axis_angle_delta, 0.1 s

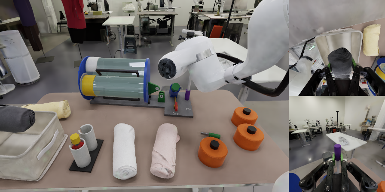R 667 -277 291, 85 -50 -16, -51 -86 0, 22. L 335 526 218, 0 -15 -99, 100 -9 1, 68. Camera -94 -39 568, 82 1 -57, 0 -100 -2

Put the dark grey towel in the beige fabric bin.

right position: 0.1 -0.1 -1.3; rotation: -0.67 0.74 -0.02 0.1; gripper: 0.0
left position: 0.1 -0.1 -3.2; rotation: 0.08 -0.70 0.71 0.6; gripper: 2.8
